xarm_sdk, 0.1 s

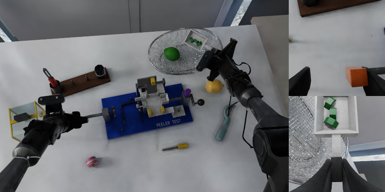R 587 -292 125, 87 3 -50, 47 -40 79, 12. L 371 253 99, 47 2 -88, 5 -100 0, 66. Camera 84 9 893, 41 -3 -91, -7 -100 0
right.set_servo_cartesian([586.8, -291.7, 124.9, 122.4, -21.1, 79.0])
right.set_gripper_position(102)
left.set_servo_cartesian([371.2, 253.3, 99.2, 180.0, -27.9, 2.9])
left.set_gripper_position(559)

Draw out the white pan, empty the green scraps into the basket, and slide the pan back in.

right.set_servo_cartesian([601.9, -298.0, 133.6, 109.1, -2.6, 91.8])
right.set_gripper_position(0)
left.set_servo_cartesian([371.2, 253.5, 99.2, 180.0, -27.9, 2.9])
left.set_gripper_position(553)
